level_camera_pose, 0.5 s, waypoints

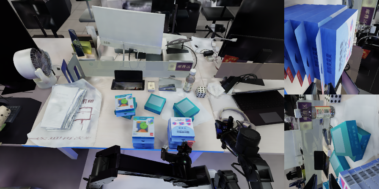R 346 630 334, -9 42 90, 3 91 -42, 14. L 187 698 254, 23 43 87, 3 -90 44, 15. Camera 858, -1 77 63, 100 2 0
R587657333491542590503591458014 L547675314523543587503410544015

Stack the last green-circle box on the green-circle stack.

R587657333491542590503591458015 L527667318519541589500409542015
